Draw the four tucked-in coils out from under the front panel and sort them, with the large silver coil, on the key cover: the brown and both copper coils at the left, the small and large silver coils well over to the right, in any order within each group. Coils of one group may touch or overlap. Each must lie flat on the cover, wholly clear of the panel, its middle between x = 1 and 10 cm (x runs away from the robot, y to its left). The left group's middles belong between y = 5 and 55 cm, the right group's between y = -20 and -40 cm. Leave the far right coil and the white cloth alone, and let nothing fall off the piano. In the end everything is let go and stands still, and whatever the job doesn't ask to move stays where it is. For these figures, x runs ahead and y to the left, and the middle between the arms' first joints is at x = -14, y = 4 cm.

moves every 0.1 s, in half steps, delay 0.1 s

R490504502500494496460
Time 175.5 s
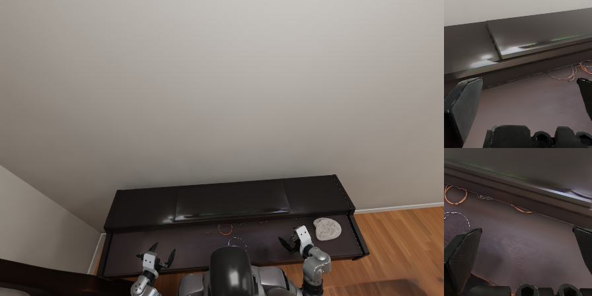C547 R562716323460557572589506545081e570715262 L430719310530530590595498469082e449728250

R482508501500490492460
R458520504501478484460
R442528507499468476469
R417542510500452466481e510488500
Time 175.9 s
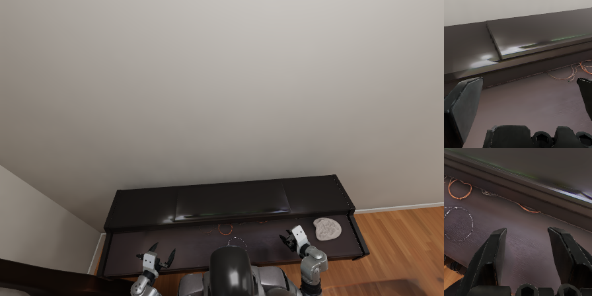C547 R556719323456560567584501555025e571715263 L430719310530530590595498469082e449728250

R401552512500444458493e520480511
R381562511500434458500
R377566510500432456500
R379572509496430458500
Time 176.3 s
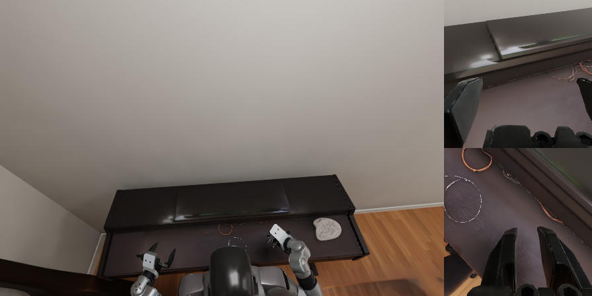C547 R538730327455575548552478583018e574709273 L430719310530530590595498469082e449728250

R378576502494432460500
R390586501492436460500
R406602494488440451500
R430604493490446452500
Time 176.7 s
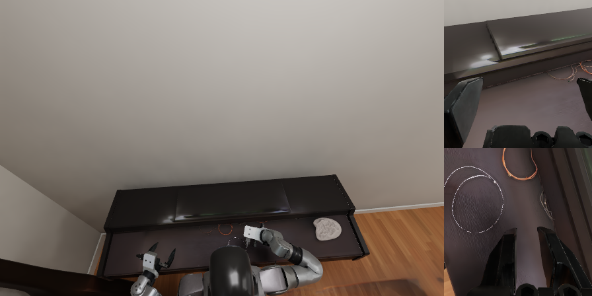C547 R519740329456584532513470595018e574704293 L430719310530530590595498469082e449728250

R444600493492450456500
R466584498496462462500
R470568505499466470500
R484544507501476480500
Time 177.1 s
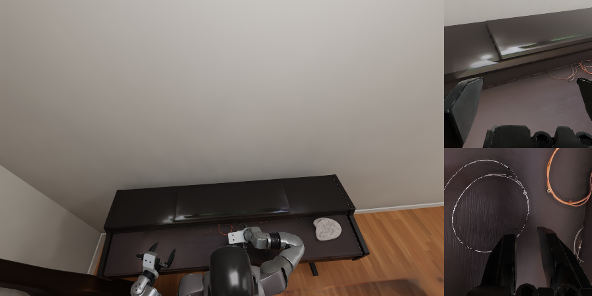C547 R510756328470594518481476595018e563705309 L430719310530530590595498469082e449728250

R490528510503482486500
R492508510504490494500
R491496512506496500500
R491490512506498502500
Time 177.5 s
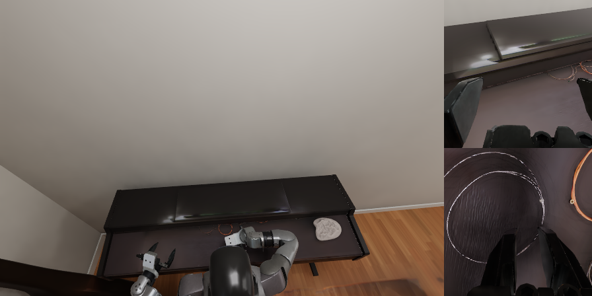C547 R510761327475596514473479594018e560705312 L430719310530530590595498469082e449728250

R491488512506498502500
R491488514506498502500
R491488514506498502500
R494492510
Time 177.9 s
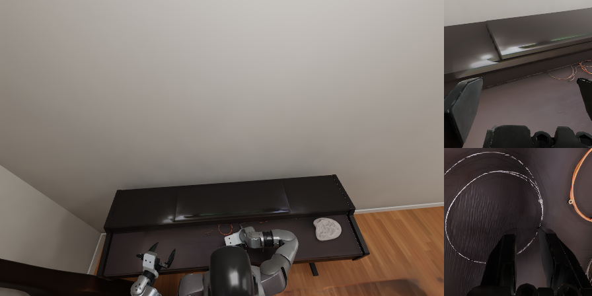C547 R510760328475596515473478594018e559705312 L430719310530530590595498469082e449728250

R494494508
R496496504
R498496504
hold
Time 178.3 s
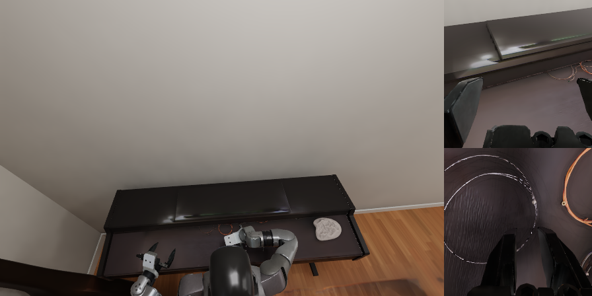C547 R509759329474595516472477593018e559705312 L430719310530530590595498469082e449728250

hold
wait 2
R484504505
R467508511
R477514511
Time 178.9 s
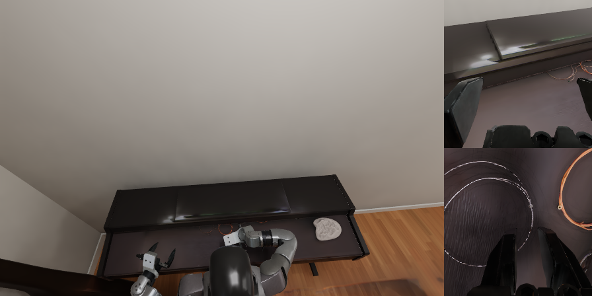C547 R505759330473595516472476593018e557706313 L430719310530530590595498469082e449728250

R500520508
R506520502
R502520498
R500516496
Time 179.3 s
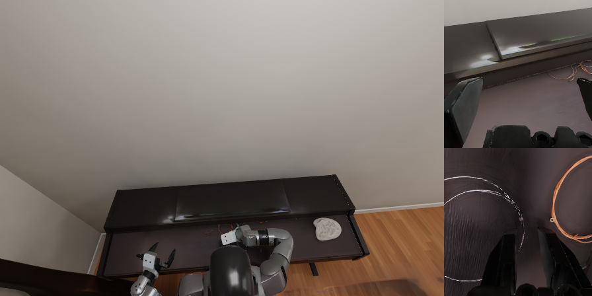C547 R505762331474595517473476593018e555707314 L430719310530530590595498469082e449728250

R502514496
R504514494
R504512492
R506512492
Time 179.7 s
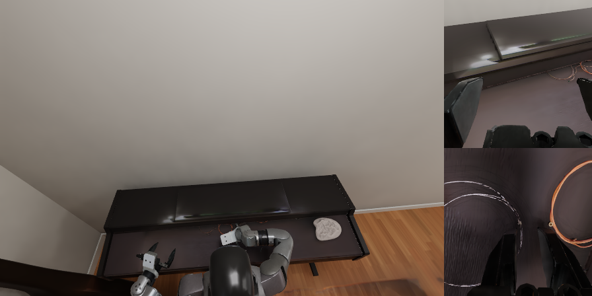C547 R504762331473595517472475593018e555707314 L430719310530530590595498469082e449728250

R506512490
R506512492
R506512492
R506514492
R506512492
R506512492498502498483
R506512492498502498483
R508512494498502498494
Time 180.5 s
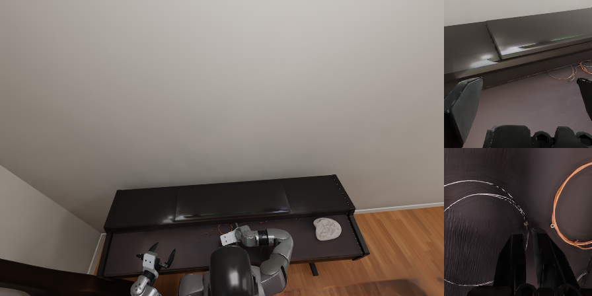C547 R504762331472595517472475593001e555707314 L430719310530530590595498469082e449728250

R508512496
R508512496
R508512496
R512502497
R516494497
R538484500498506496500
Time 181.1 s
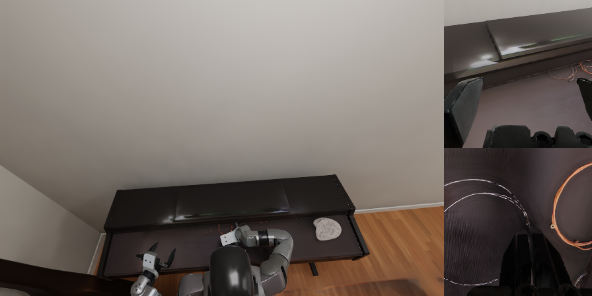C547 R506761331474595518472475593001e558706313 L430719310530530590595498469082e449728250

R550476500498506498500
R574478503498510500500
R590488502498514502500
R610494507500522502500
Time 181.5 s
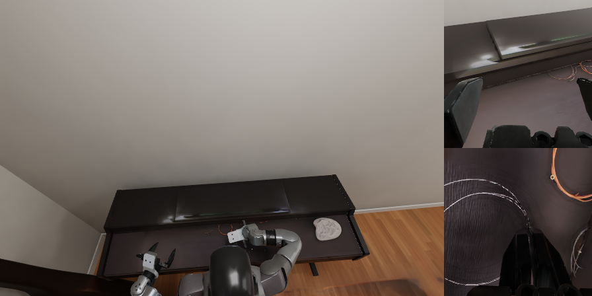C547 R519758333477595520479475595001e565701308 L430719310530530590595498469082e449728250

R616494511502528504500
R621494517504534504500
R623494522504540504500
R627492524506542504500
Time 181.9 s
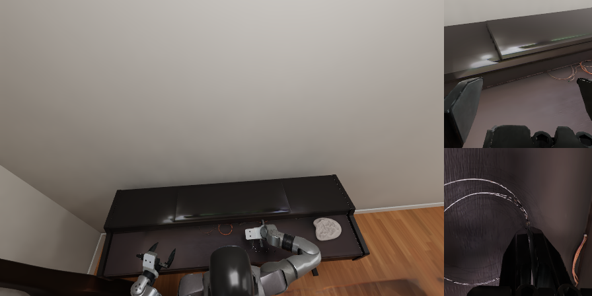C547 R542758335483595525498474597001e576694296 L430719310530530590595498469082e449728250

R631492524506544504500
R633494526506540504500
R635494526506538504500
R631500524506530502500
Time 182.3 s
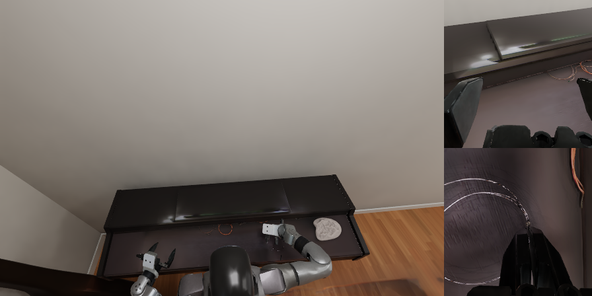C547 R564758338488594531521472594001e580689289 L430719310530530590595498469082e449728250

R627506520504524500500
R607510517502514500500
R594512510500508498500
R572506503
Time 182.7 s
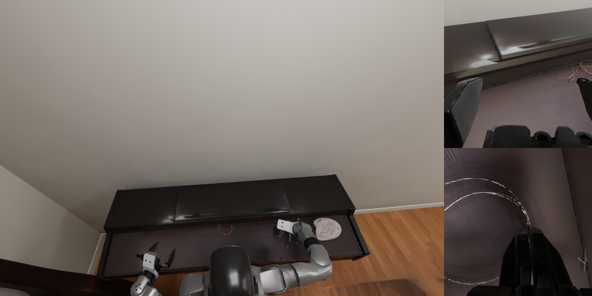C547 R581760342489593534529470591001e580692289 L430719310530530590595498469082e449728250

R558502499500504496500
R538500496
R524500497
R516500495
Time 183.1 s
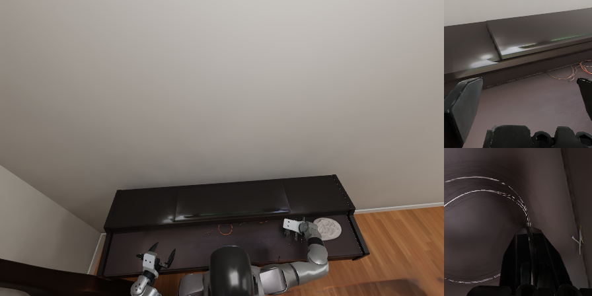C547 R587760343490593534529470591001e579694290 L430719310530530590595498469082e449728250

R512500495
R512500495
R512500495
R510500494
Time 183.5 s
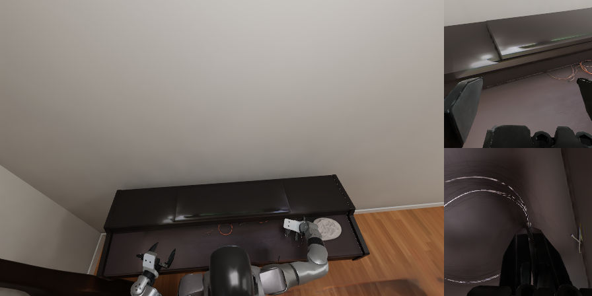C547 R587760343490593534529470591001e579694290 L430719310530530590595498469082e449728250

R508500496
R506500496
R504500498
hold
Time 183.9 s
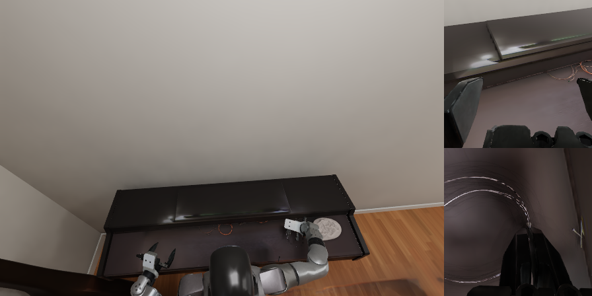C547 R588760342491594534530470591001e579694290 L430719310530530590595498469082e449728250

hold
hold
R498490500500500500514 L506502504500504504460
R498480500500500500512 L510506506498508508460
R480462501500500502508 L521512515495516516460
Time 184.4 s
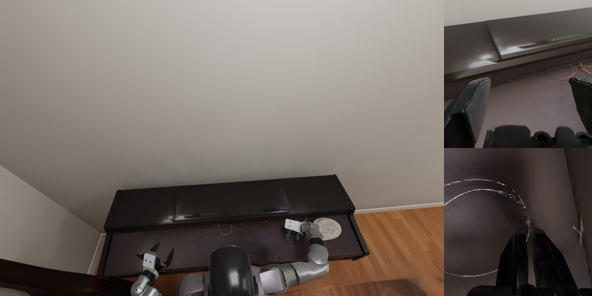C547 R590759342493594534531470590012e579692289 L430719311531531590594499467048e448727250

R462450504500498502500 L531518521493522522469e485482481
R422460504500492500500 L545526530488534534482e473476481
R390478507500488500500 L558530539488542538494
R370490506500482496500 L570538547488550546500
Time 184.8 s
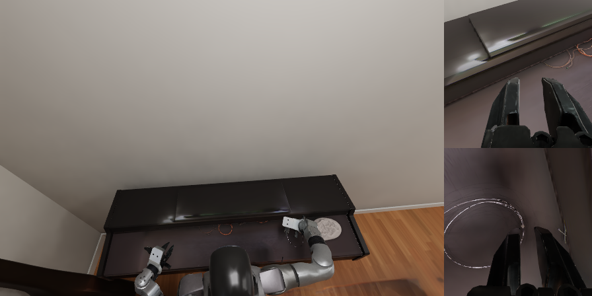C547 R580753342492594533528470591012e580688288 L437723315540543581586512451018e444725249

R368492506500478494500 L572548549484554551500
R370492508502472490500 L574554549481558555500e436468541
R372494504503468488500 L574558547481558555500e433464557
R376496502503468486500 L572564543482556553500
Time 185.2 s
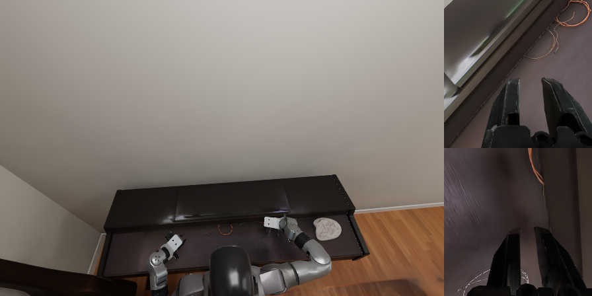C547 R556751343490594532513470594012e578690293 L449732324547565560556530423018e435721257

R378496502503470484500 L568566543482554551500
R380500503503474486500 L558570537482550549500
R384502501503476486500 L551570532480546547500
R396508501503482488500 L539568522482538543500
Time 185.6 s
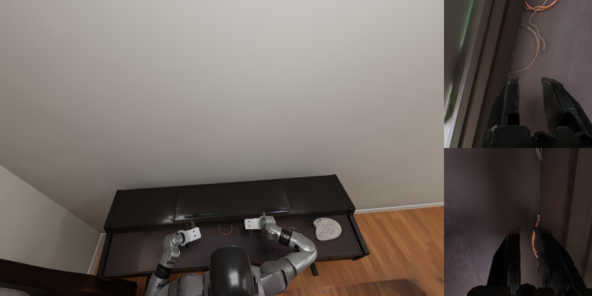C547 R531752344490595529493470595012e568699306 L462743333540584536514533407018e429716274

R408512502502488490500 L529562517484534539500
R430516505502494494500 L518554511488528534500
R442514507504498496500 L513540513491524526500
R458508508506500498500 L508528508495516520500
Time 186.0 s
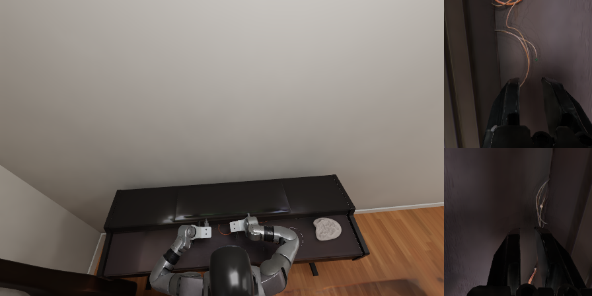C547 R518755343492596527489472595012e558703314 L466752334529593522492526404018e430715284

R465502510508498500500 L504516510497510514500
R479496511508498500500 L500504508502506508500
R484492509506496500500 L497496512
R486490509506496502500 L498490510
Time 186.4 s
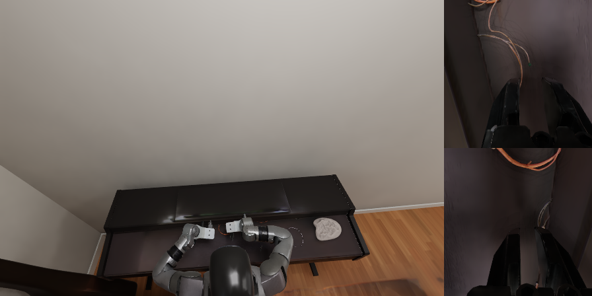C547 R517757343494596528490472595012e555705315 L467755334526595519487523404018e431715286

R486490507506494502500 L497490512
R484490505506494502500 L497490512
R484488505506494502500 L497490512
R488490505504496502500 L498490510
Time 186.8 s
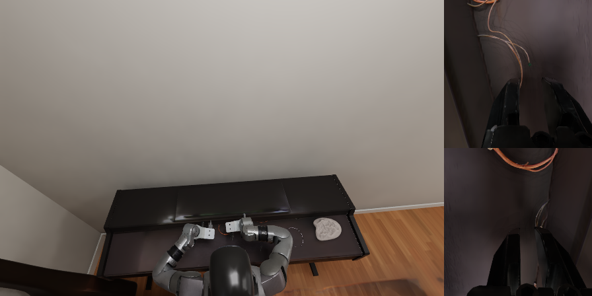C547 R516756344493595529489470595012e554705315 L467754334525595520487524404018e431715287

R492494502 L498492508
R496498502 L500494506
R496498502 L500496504
hold
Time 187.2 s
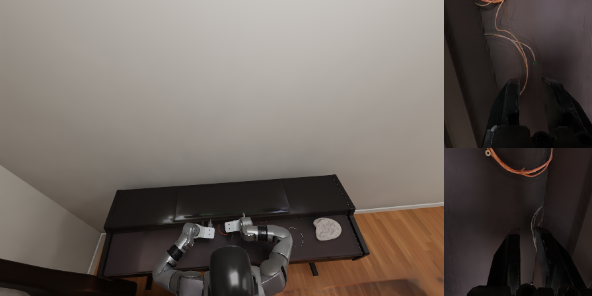C547 R515756344493595530488470595012e554705316 L467754335525594521487525404018e431715287

hold
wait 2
R496506510 L500514502
R493512522 L498526508
R495516520 L498530508
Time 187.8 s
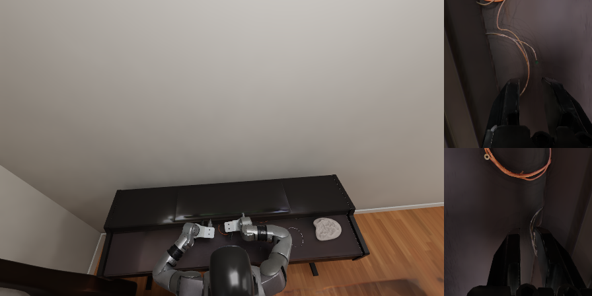C547 R514756345492595529488470595012e553705316 L466755336525594522487526404018e432716287

R499516514 L500528502
R502514504 L502522498
R504514504 L502520496
R504510504 L502516496
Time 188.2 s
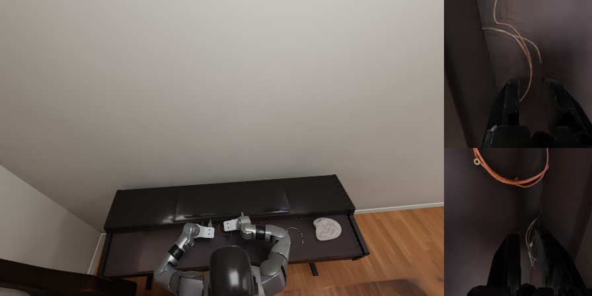C547 R514759346492595529488471595012e552706316 L466758337525594522487526404018e432716287

R504508504 L504514496
R504504504 L504510496
R504504504 L502510496
R504504504 L502510494
